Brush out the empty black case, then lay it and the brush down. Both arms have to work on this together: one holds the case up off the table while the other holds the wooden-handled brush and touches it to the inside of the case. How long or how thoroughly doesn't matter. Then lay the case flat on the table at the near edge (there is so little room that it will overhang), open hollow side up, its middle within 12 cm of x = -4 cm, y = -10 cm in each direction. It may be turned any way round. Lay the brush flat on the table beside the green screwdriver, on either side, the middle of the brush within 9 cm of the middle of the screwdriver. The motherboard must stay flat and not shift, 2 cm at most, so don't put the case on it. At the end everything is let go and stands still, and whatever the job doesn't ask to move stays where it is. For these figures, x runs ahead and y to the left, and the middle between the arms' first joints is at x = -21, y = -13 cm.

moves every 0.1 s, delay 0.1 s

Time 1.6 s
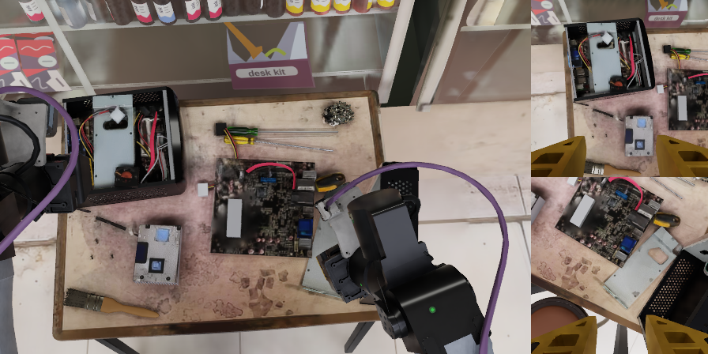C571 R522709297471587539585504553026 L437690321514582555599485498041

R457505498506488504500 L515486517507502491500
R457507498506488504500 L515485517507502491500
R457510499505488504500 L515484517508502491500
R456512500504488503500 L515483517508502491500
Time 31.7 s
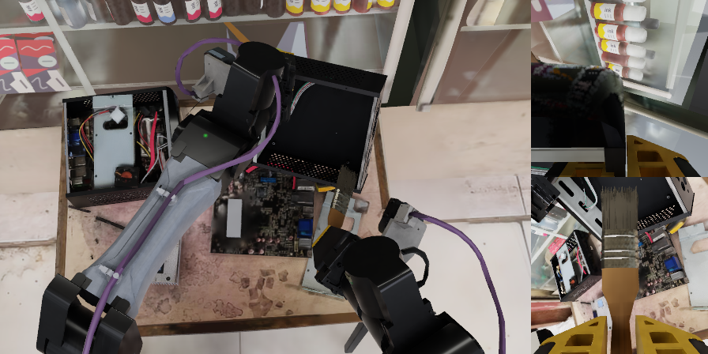C571 R522696301471566569573562472013 L508702365531553579505416555003

R488503516501491501490 L492466498508490498499
R489501513501492501490 L492466499509491498499
R490501512501493501490 L491466499509491498499
R491501512501494501490 L491466499509492498499
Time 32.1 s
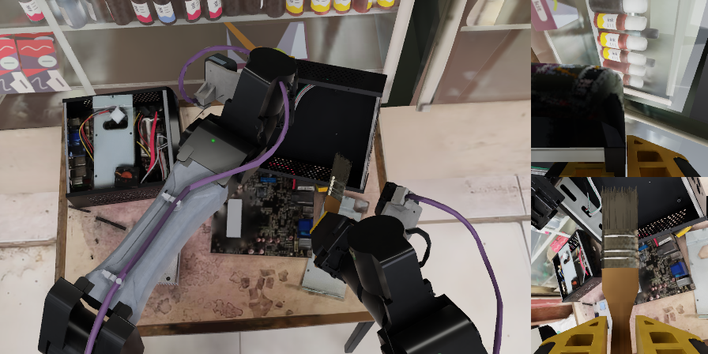C571 R521697305468567567574562474013 L508702364526554580505416555003

R492499513502494502490 L491466499508492498499
R492499512502494501490 L491466499508492497499
R492498509502494501490 L492467500508493497499
R492498507502495501490 L492468501509495497499
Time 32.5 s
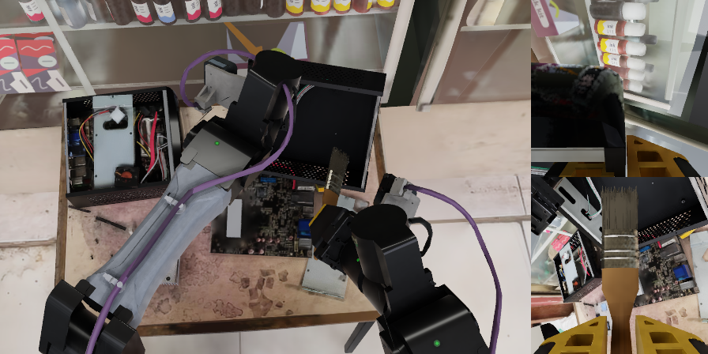C571 R521698307466567566573563474013 L508701363522554581504416555003

R493497505502495501490 L492469501508495497499
R494497505502496500490 L493469501508496496499
R494498505502496500490 L493469501508496496499
R494498505502496500490 L493469501508496496499
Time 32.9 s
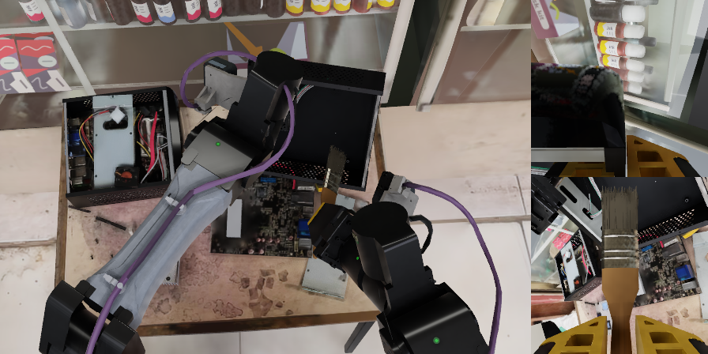C571 R521697307465566566573563475013 L508701363522554581504416555003

R494498505502496500490 L493469501508496496499
R494498505502496500490 L493469501508496496499
R494498504502497500490 L493469501508496496499
R494499504502497500490 L493469501508496497499
R495499504501497500490 L494472501508497497499
R495500503501497500490 L497478502506498497499
R496500503 L499486503505498498499
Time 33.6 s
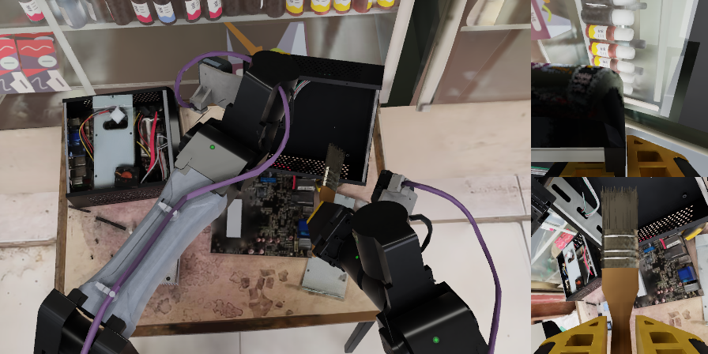C571 R520697308464566566573564476013 L506695362521550584502414551003

R496500503 L500491504504499498499
R496499503 L500493504503499499499
R496499503 L501493504503499498499
R496500503 L501493504503499498499
R496500502 L501493504503499498499
R496500502 L501492504503499498499
R496500502 L501493504503499499499
R496500502 L501493504503499499499
R496500502 L501493504503499499499
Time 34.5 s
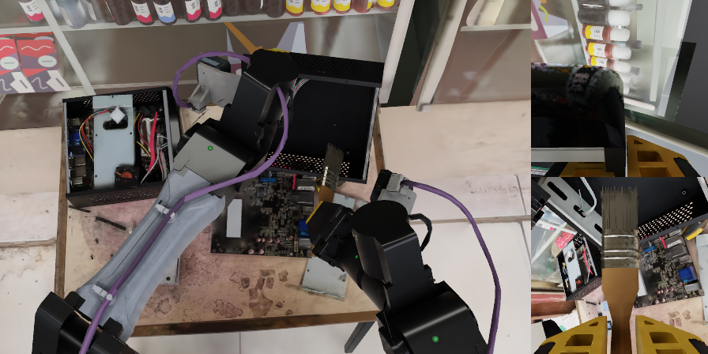C571 R520697308464566566573564477013 L506695362520550584501414551003

R497500502 L501494504503499499499
R498500502 L501494504503499499499
L501494504503500499499
L502495503503500499499
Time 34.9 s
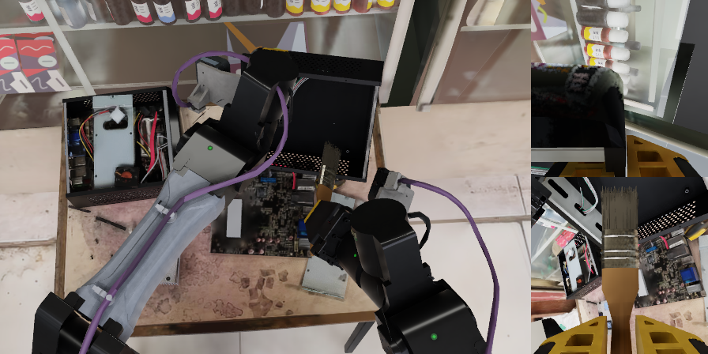C571 R519697308463565566574564478013 L506695363520550585501414550003

L502495503503500499499
L502495503503500499499
R500501504 L502495503503500499499
R501502507 L502495503503500499499
R503506515 L502495503
R504509522499500500490 L502497503
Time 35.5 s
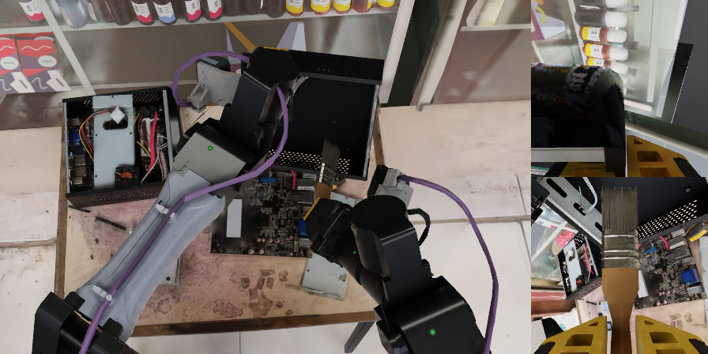C571 R520698310463566566574564478013 L506694363520548585500413549003

R506513529 L501498502
R505514533499499501490
R505511532
R503508531501498502490
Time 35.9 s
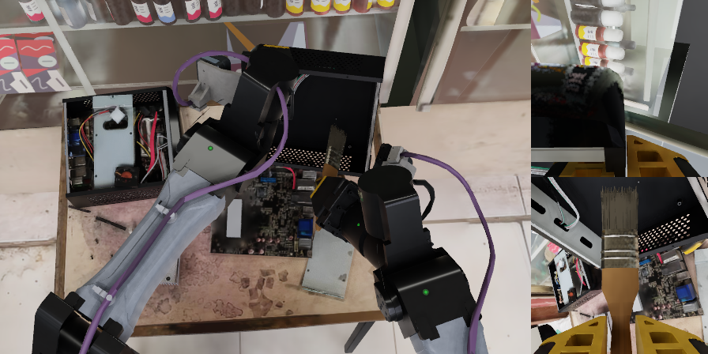C571 R523704320465568564574562474013 L506693363520548586500413549003

R502505527502497502490
R501503525503497502490
R499496516504498502490
R498496512504498502490
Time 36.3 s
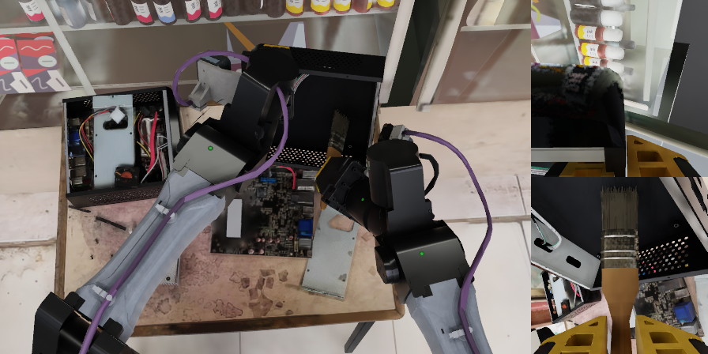C571 R524709328464569563573563474013 L506693363520547586500412548003

R498498510503498501490
R499503507
R500508503
R499508499
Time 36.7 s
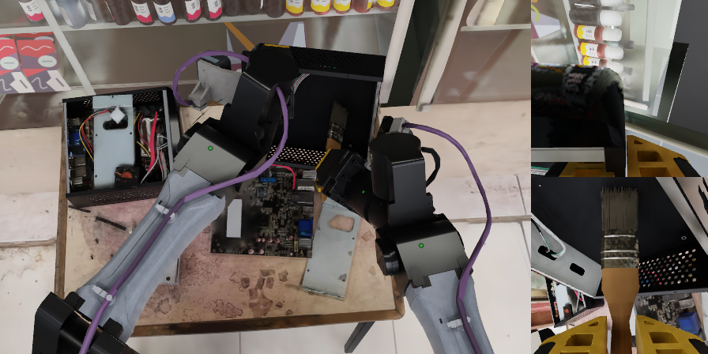C571 R524709330463566565573564477013 L506693363520547586499412548003

R500512496
R500513494
R501513493 L502502500
R502512492 L503502499
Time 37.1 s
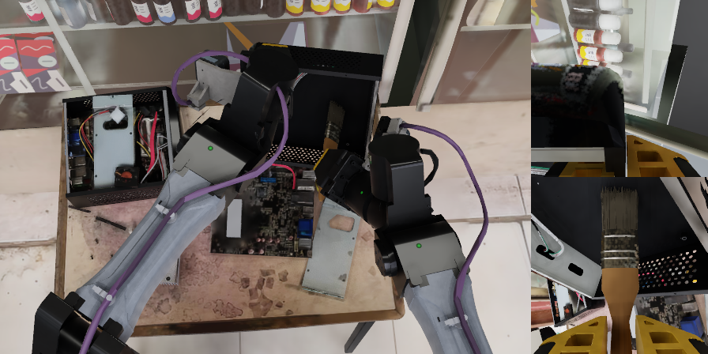C571 R523710330461565565573565479013 L505693364518547587500412547003

R503511492 L503502499
R503510493 L504502499
R503508494 L504502499
R503507494 L504502499499502498499
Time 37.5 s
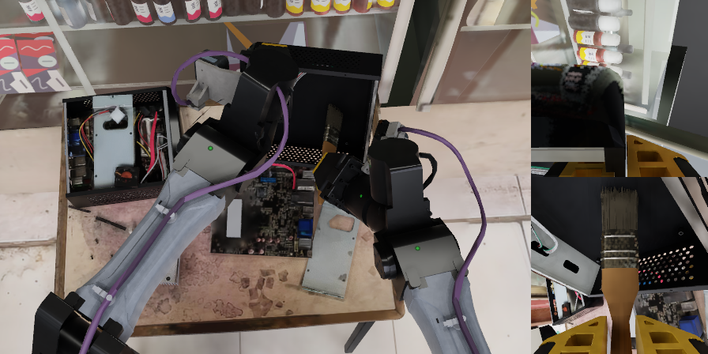C571 R523712330460565565573565479013 L505693364518547587500412547003

R503507494 L504502499499502498499
R503506494 L504502499499502498499
R503506494 L504502499498502498499
R503505494 L504503499498502498499
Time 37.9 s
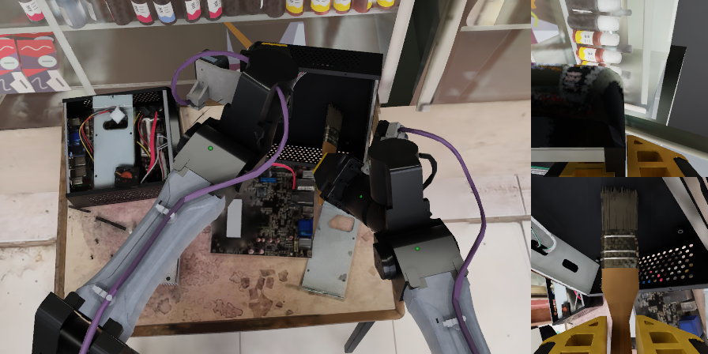C571 R523712329460565564573565479013 L505693364518546587500412547003

R503505494 L503503499
R503505494 L503503499
R503505495 L503503499
R503503496 L502503499
R502501497 L502503499
R502500498 L502503499
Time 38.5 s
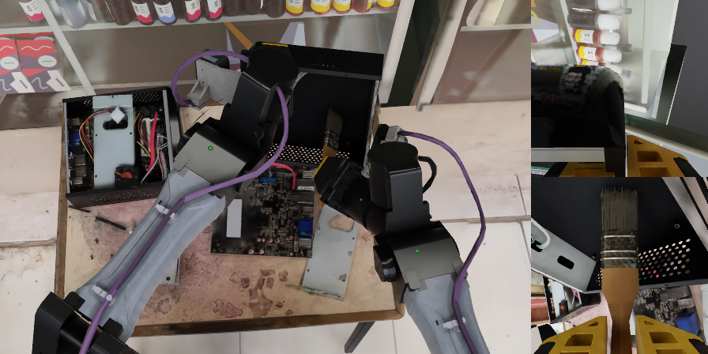C571 R523713328460566564573565478013 L506693364519546587500412547003

R502500498 L502503499
R502500498 L501502499
R502500498 L501502499
R502500498 L501502499
R502500499 L501502499
R502500499 L501502499
L501502500
L500502500
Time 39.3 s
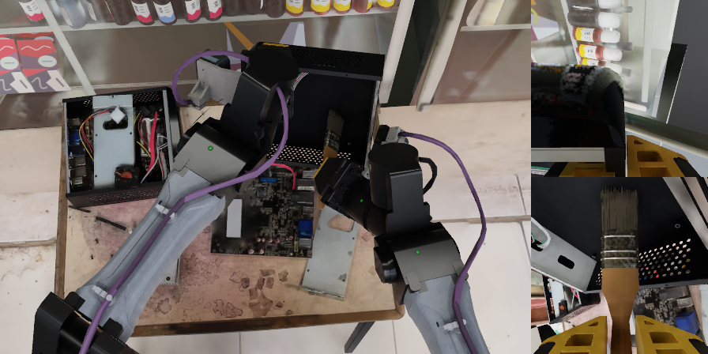C571 R524713328461566564573564478013 L506693364519547586500412547003

L500502500
L500502500
R501502500 L500502500
R501504501 L500502500
R501506502
R502508503 L500502500
R502510504 L500502499
R502511504 L501502499
R502511504 L501502499
R503511504 L501502499
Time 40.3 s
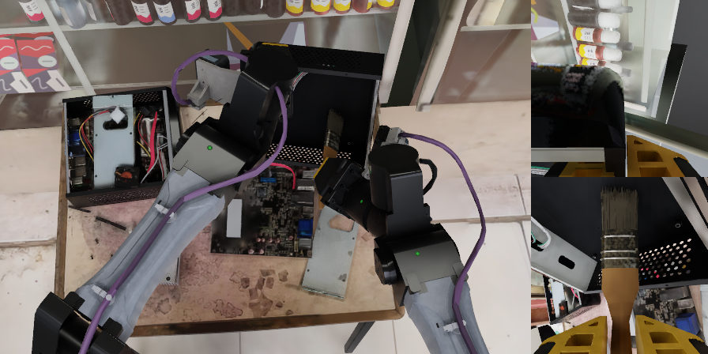C571 R523713328460565565573565479013 L505693364519547586499412548003

R503510503 L502502499
R503510503 L502502499
R503510503 L502502499
R503510503 L502502499
R503510503 L502502499
R503510503 L502502499
R504510503 L502502499
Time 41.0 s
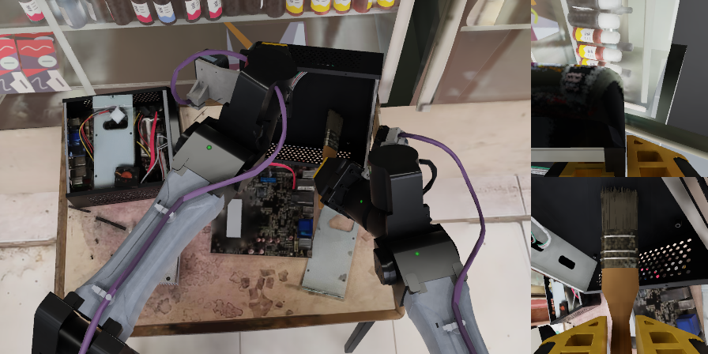C571 R523714329460565565573565479013 L505693364519547586499412548003

R503508499 L502502499
R501505496 L502502499
R499499486 L502502499
R496493477 L502501499
R493486467
R488479461 L498503501
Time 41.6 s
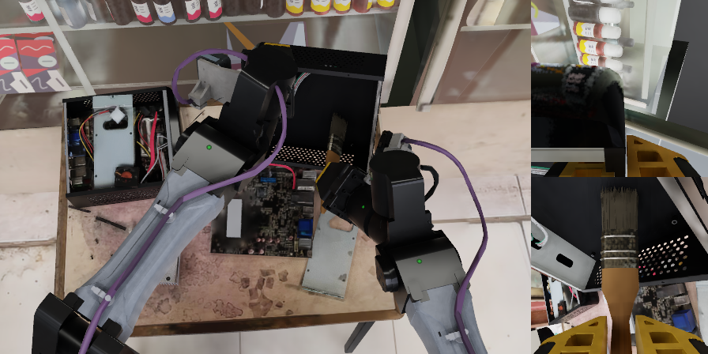C571 R524712324463566565573564477013 L508692363523547585499413549003

R489482468 L494505503501497503499
R497483469499499499490 L492505504501496503499
R504483469498498497490 L491505504501496503499
R514480467500493493490 L491505504501496503499
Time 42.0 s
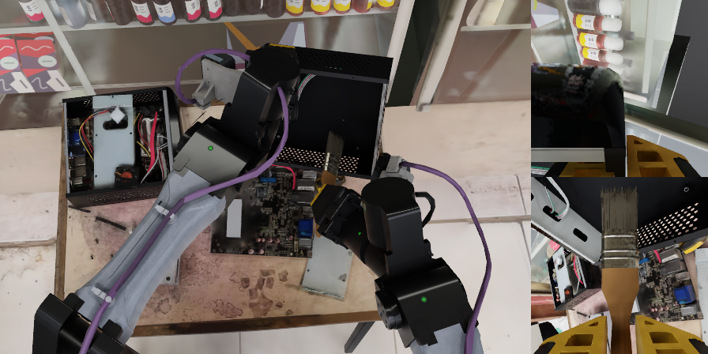C571 R523708315463567565574563477013 L508692363524547585499413549003

R522475466501489491490 L492505504501496503499
R520476474503488491490 L491504504501496503499
R522477473504485490490 L492505503501497504499
R519481469503481489490 L492506502500497504499
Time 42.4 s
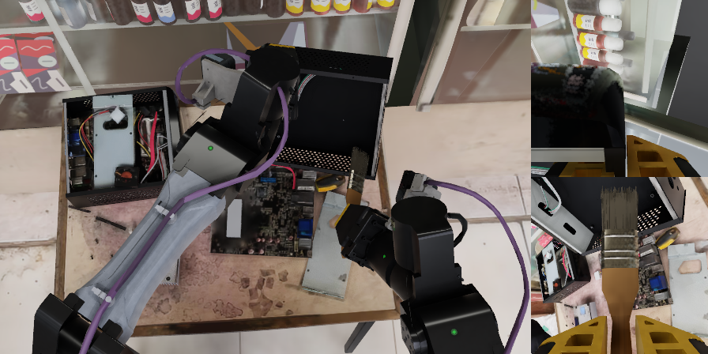C571 R532703307467569565580557480013 L508692363524547585499413549003

R520480467504479489490 L493506502500497505499
R516475463506477489490 L495509499499499507499
R511473460508474490490 L497512496498502510499
R505476462507475491490 L498513495498502510499
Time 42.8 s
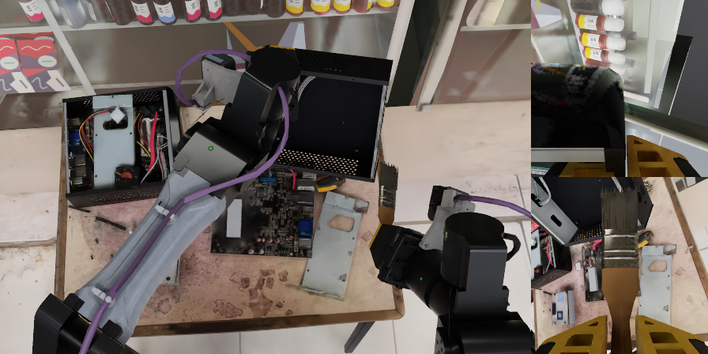C571 R543698299469571563588547491013 L509693362524549584500414550003

R501472472508473491490 L500518489496506515499
R498469482508471491490 L502522483494510519499
R498468503507472491490 L502525480493512522499
R497472519506473492490 L501526479493513522499
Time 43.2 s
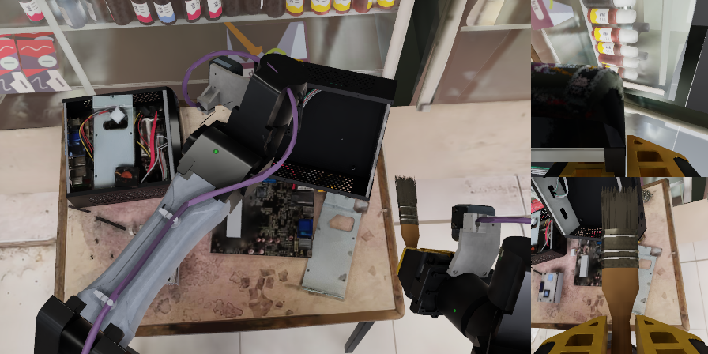C571 R548688294467569564593536509013 L512695357527555579512417554003

R495481527503475494490 L499526481493512521499
R496486532502478496490 L496527482493511521499
R498487534503481496490 L494526482493511520499
R498483535505481496490 L495527482493511520499
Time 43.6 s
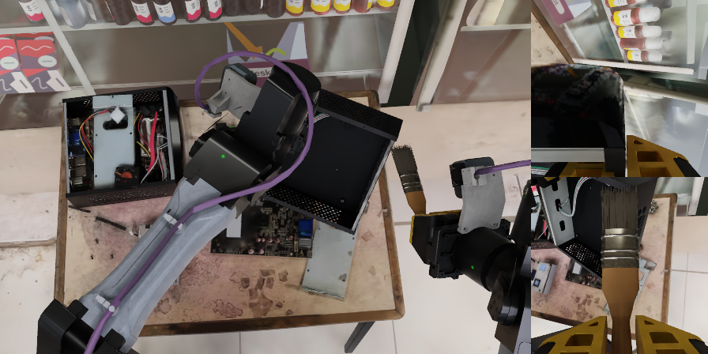C571 R550687306463574556593529524013 L515698351531563572528422556003

R497485526505484498490 L493526485494509518499
R497491528504484499490 L493527484494509519499
R497495530503484499490 L492528483494510520499
R499495538503484499490 L491529480493511521499
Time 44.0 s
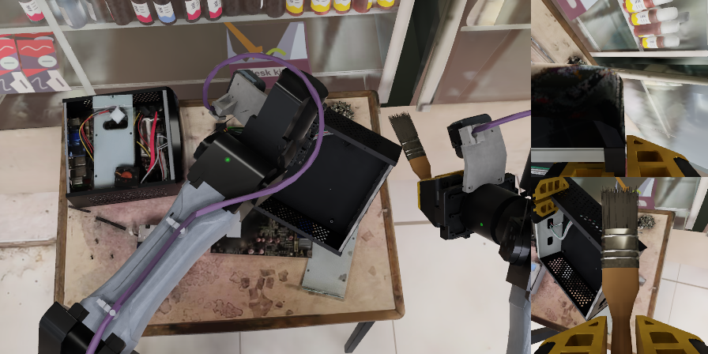C571 R552685317461575554591522535013 L516700346532568566540427556003

R498497531503486500490 L490528484493509519499
R497501529502486500490 L489529482493510519499
R497502530503485500490 L488531481492511520499
R498503537504484499490 L488533478492513522499
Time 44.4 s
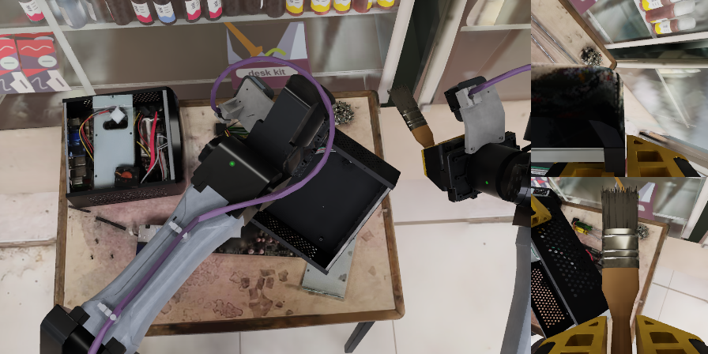C571 R555686328460576551589518543013 L518702341533573560550433555003

R496505529502486500490 L488531480492511520499
R495510528502486501490 L488532479492511520499
R495511529502485501490 L487534477491512521499
R496514535503484500490 L487537474491513522499
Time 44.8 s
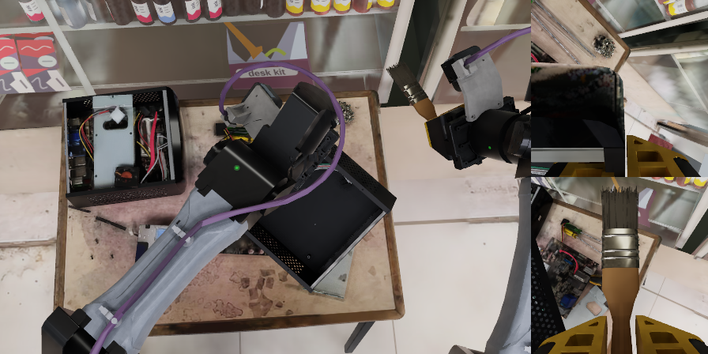C571 R557690339459577549585513550013 L519704336533577554560439552003

R494513528502486501490 L486536478491511521499
R493518525501486502490 L485539476491512521499
R493518525502485502490 L484541474490513522499
R494520531503484501490 L484545471490514524499
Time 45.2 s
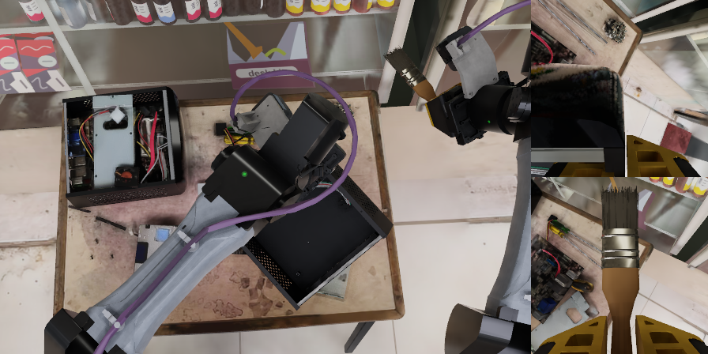C571 R560696349459578546581509558013 L521706330534581548568444547003

R492519524501486502490 L482544474490512523499
R488525522501485502490 L481548470489513524499
R485527520502483502490 L479552468488514525499
R484527523503482502490 L477556465487515527499
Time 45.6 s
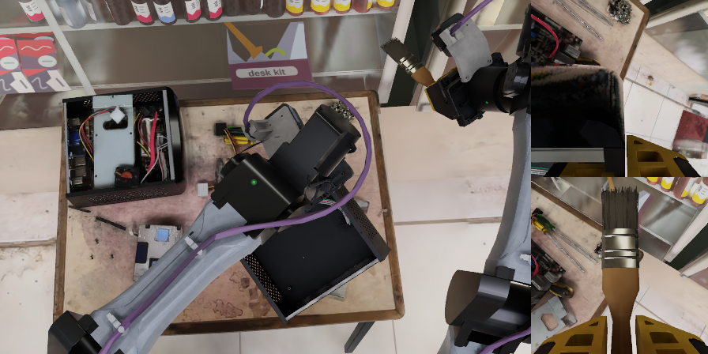C571 R561704357458580543576506565013 L523708325534584542576449540003

R477531525505479501490 L475560459485517528499
R469534524507477501490 L472563455484519530499
R470523516506481502490 L470558464486515528499
R472518514506483503490 L468553468487513527499
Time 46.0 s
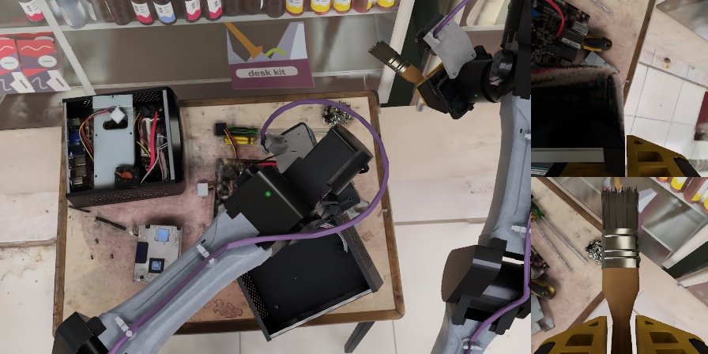C571 R558714364455580539566500575013 L525714316532589532585458531003

R470524515507481503490 L466553466487514527499
R465534516508478502490 L464557460486517530499
R467531512506481503490 L464555463486514529499
R468528511505482504490 L463551465487513528499
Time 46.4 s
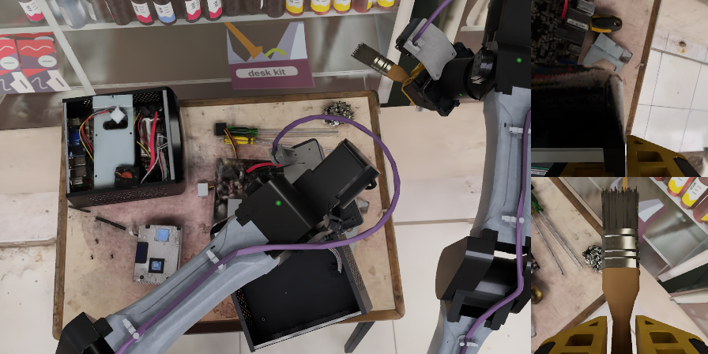C571 R554720366453580537556494583013 L526718310530592525591465523003

R467528512507481504490 L460550463486514528499
R464533512508478503490 L457554458485517531499
R467530508506481504490 L456550462486515530499
R467528507505483504490 L456547463486514529499
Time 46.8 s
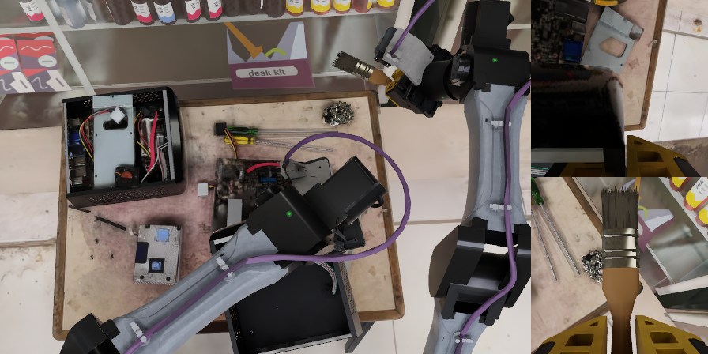C571 R548727369450579536544487589013 L526721303527595519594471515003

R465530506506482504490 L454549464486514529499
R471523505505484504490 L454547470488511528499
R466528504506482504490 L452549467487512529499
R465530503506482504490 L452547467487512529499
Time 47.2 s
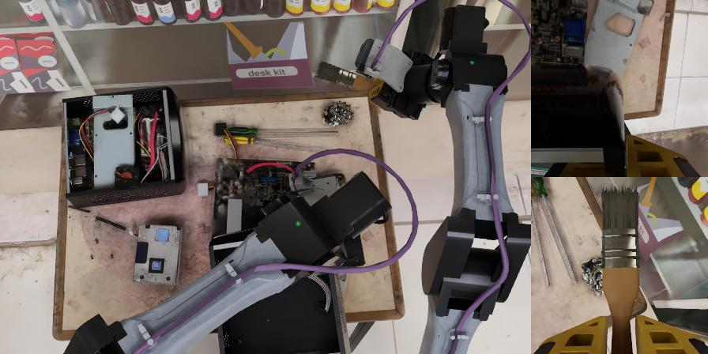C571 R544732371448578535534481592013 L526725299524596513596475508003

R465532501505481504490 L452549468488511528499
R466528500505482504490 L453548471488510527499
R469524500505484505490 L453546475489508526499
R472522498503486505490 L455542479490507525499
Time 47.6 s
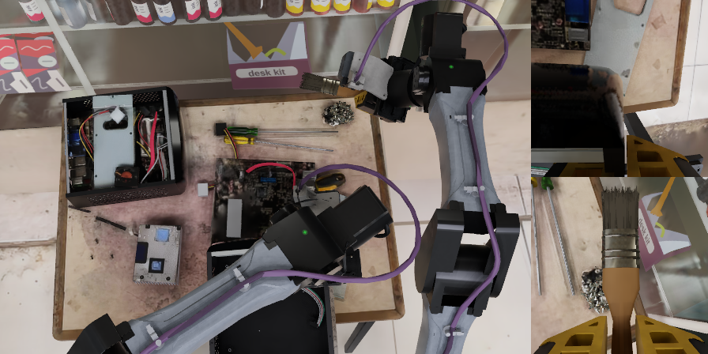C571 R538739371446578533522476594013 L524730295520598508598480503003

R474519498502488506490 L456540480491507524499
R476516498502489506490 L456539481492506524499
R476517496500489506490 L456540481492506524499
R476518495500489506490 L456539482492505524499
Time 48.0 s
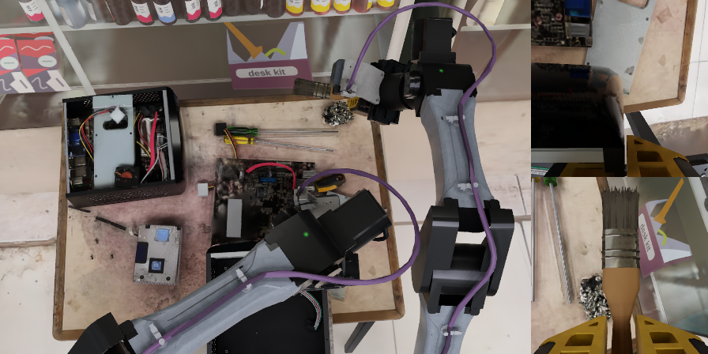C571 R536742372445577533517472594013 L524732294520598508598480501003

R476518495500490506490 L456539483492505523499
R476518495500490506490 L456539483492505523499
R478516495499491506490 L456538483492505524499
R479512496499492506490 L456535483492505524499
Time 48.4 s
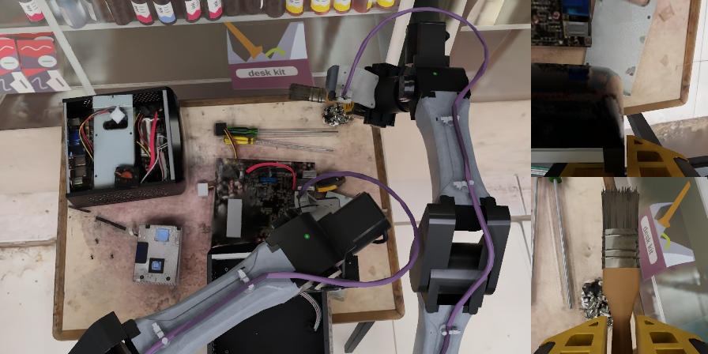C571 R535744372445577532513470594013 L524733294520598508598480501003

R481511495498493507490 L456534483492505524499
R482512494497493507490 L455534483492505524499
R482512494497493507490 L455534483492505524499
R482512494496493507490 L455534483492504524499
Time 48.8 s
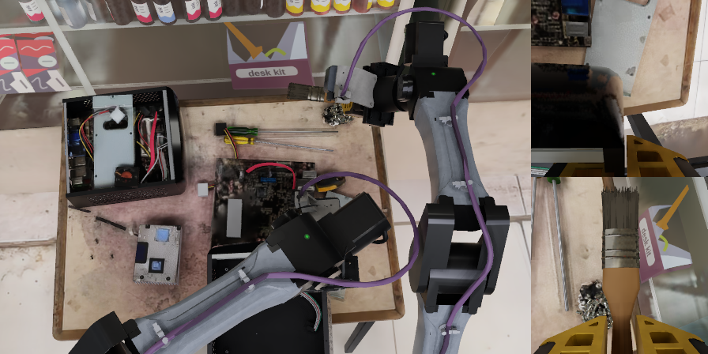C571 R534744372445577533512469594013 L524733294520598508598480501003

R482512494496494507490 L455534483492504524499
R482511494496494507490 L455534483492504524499
R482509494497494507490 L455534483492504524499
R482509494497494507490 L455534483492504524499
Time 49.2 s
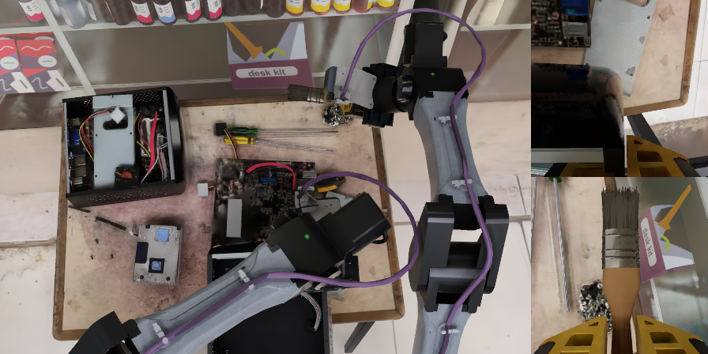C571 R534745372444577532512469594013 L524734294519598507598480500003

R482509494497494507490 L457531484492504523499
R482509494497494507490 L462523486493503520499
R482509494497494507490 L467512488495502516499
R484508494497494506490 L471505489496501513499
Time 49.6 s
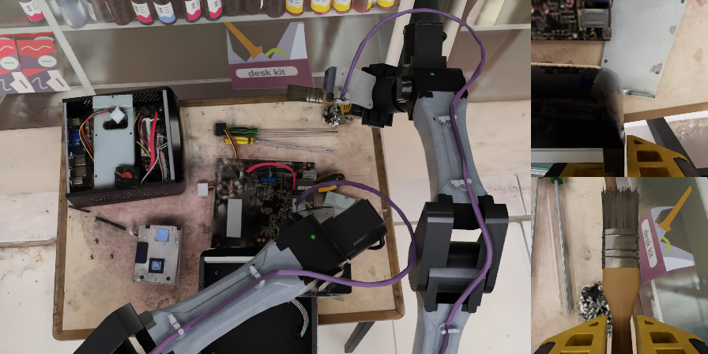C571 R533745371442576531511470595013 L521741292511599504599489498003

R488505495498496504490 L472504489496500512499
R494501497499498503490 L472504489496500512499
R497497498 L472504489496500512499
R498497498 L473503489496500512499
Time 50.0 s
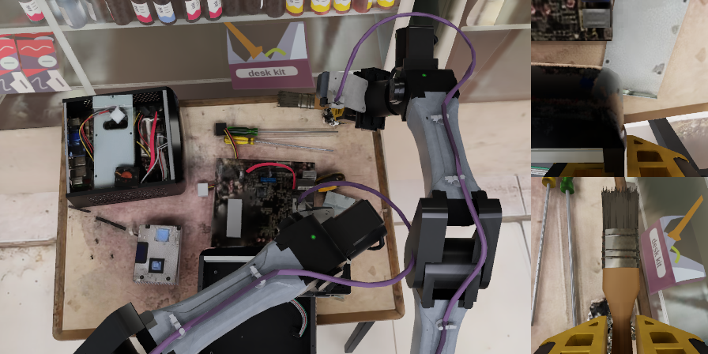C571 R530748371440575528509472596013 L520741292510599504599490497003

R499497499 L473503489496500512499
R499497499 L473503489496500512499
R499497499 L473503489496500512499
R499498499 L473503489496500512499
R499498499 L474503489496500511499
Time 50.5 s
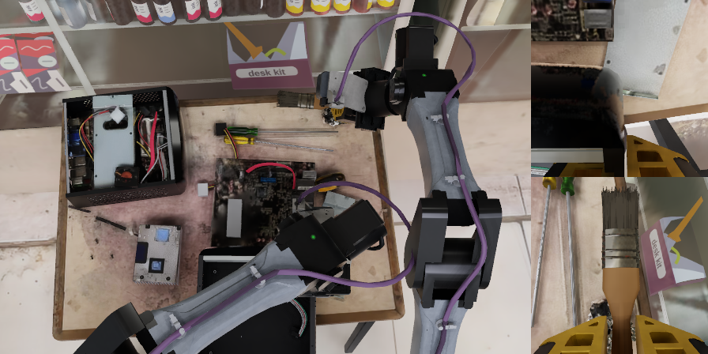C571 R530747371439575528509472596013 L520741292509600504600491497003

R499498499 L476502489495500510499
R499497499 L481500491496500508499
R499497499 L484498492497500506499
R499498499 L486498493497499506499
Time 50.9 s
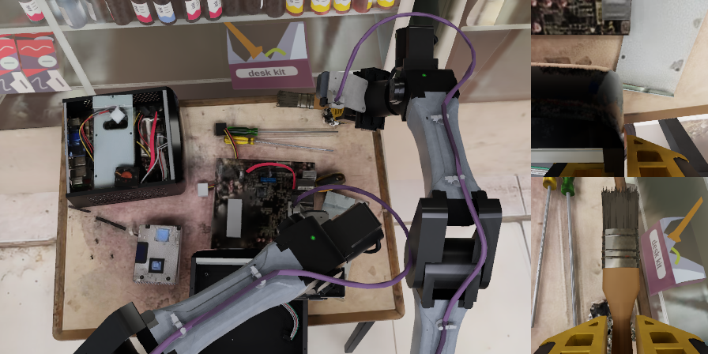C571 R530747371439574528509472596013 L517742291505600503600495497003

R500498499 L486498493497499506499
R500498499 L486498493497499506499
R500498499 L486498493497499505499
R500498499 L486498493497499505499
R500498499 L487498493497499505499
R500498499 L488498494497499505499
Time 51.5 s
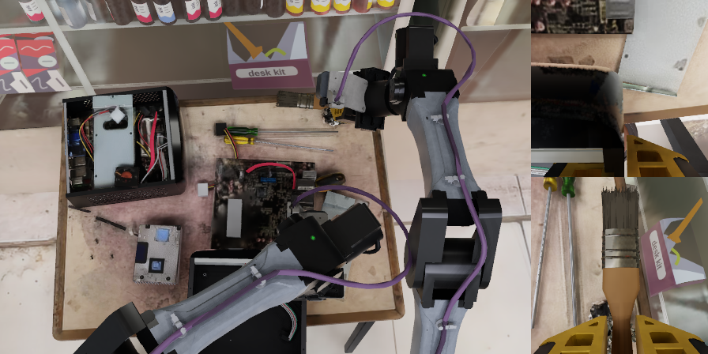C571 R530747371439574527509472596013 L517743291504600502600496497003

L488498494497499504499
L489500494497499504499
L490503495498499504499
L490506495498499504499
L490508495498499504499
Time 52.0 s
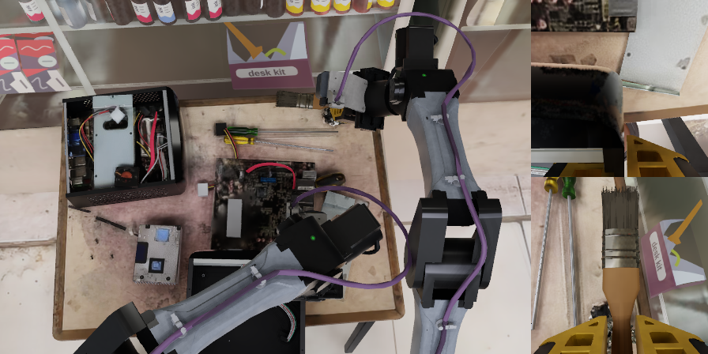C571 R530747370438574527509472596013 L516743290503600501600497497003

L492507496498499503499
L495508498
L496508499
L496509499
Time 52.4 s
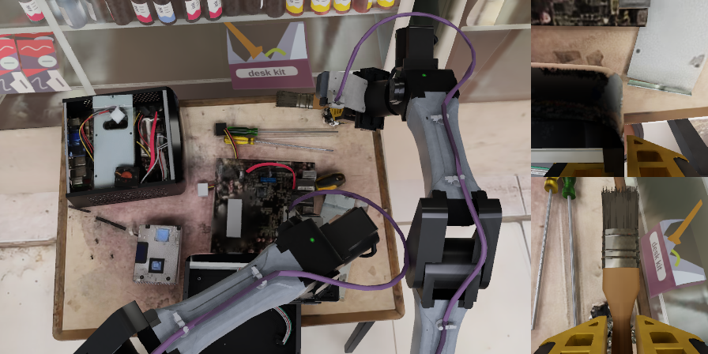C571 R530747370438574527509472596013 L515745290502600501600498497003

L496510499
L496511499
L497510499
L497511499
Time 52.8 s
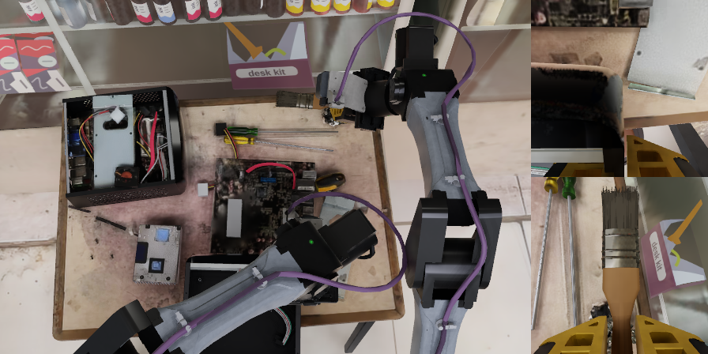C571 R530747370438574527509472596013 L515747290502600501600498497003

L496512499
L496513499
L495514498498499502499
L496514499
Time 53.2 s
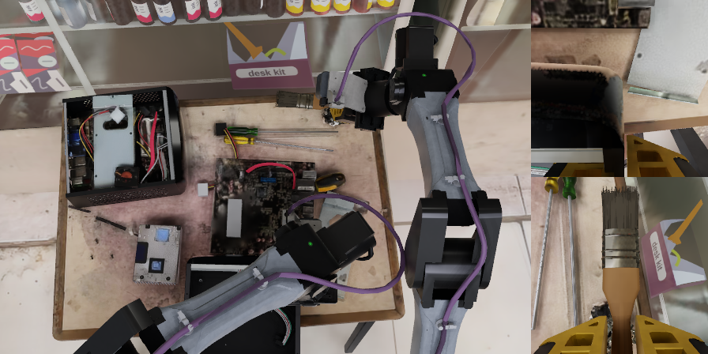C571 R530747370438574527509472596013 L515749290502600501600498497003

L496514499
L497514499
L497514498498500502499
L497514498498500503499
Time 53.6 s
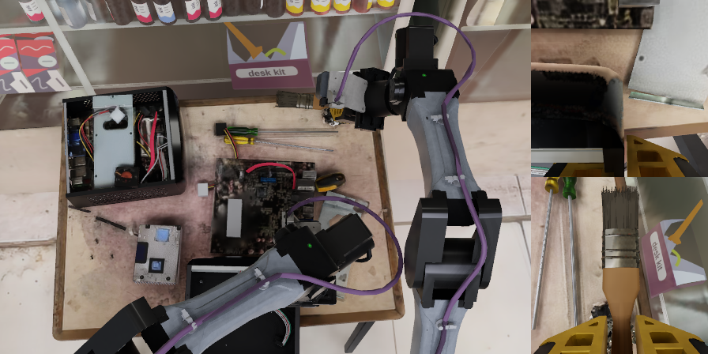C571 R530747370438574527509472596013 L515752290503600502600497497003

L496514498498499503499
L496514498498499503499
L495514498
L495514498
